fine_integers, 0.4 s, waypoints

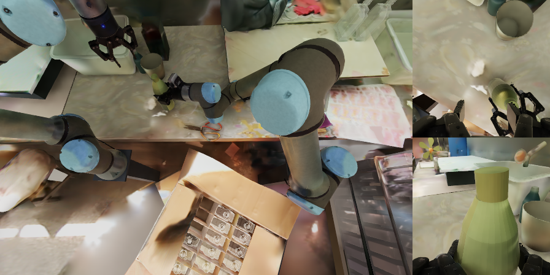R 344 232 148, 34 85 -41, 93 -38 0, 72. L 332 295 346, 3 0 -100, 54 -84 1, 60. Camera -120 -24 774, 34 4 -94, 3 -100 -3
34445,23239,14825,-18444,-12351,-11943,7191,33188,29538,34553,30097,8822,496,5992

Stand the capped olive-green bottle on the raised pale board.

34917,21407,19378,-18499,-12287,-11996,3212,32576,34267,39041,30096,8810,501,5956
